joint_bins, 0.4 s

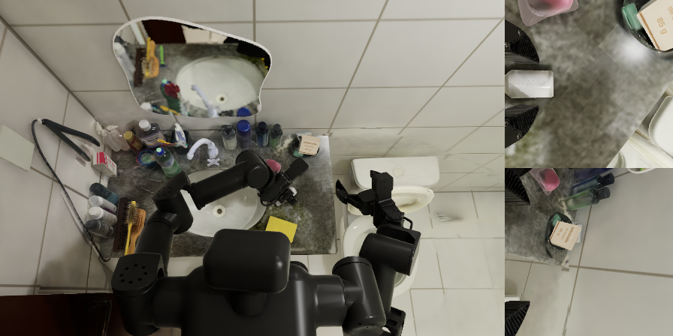R joints 23 -12 -30 -154 1 71 45, 369 -330 226, 78 22 -59, 27 -96 1, 105. L joints -52 5 -73 -78 88 66 42, 363 -137 33, 16 -29 -94, -77 -63 7, 51. Camera 22 -18 1318, 33 1 -94, -1 -100 -1

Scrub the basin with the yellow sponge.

128 128 128 128 128 128 128 255 127 131 136 119 144 136 145 125
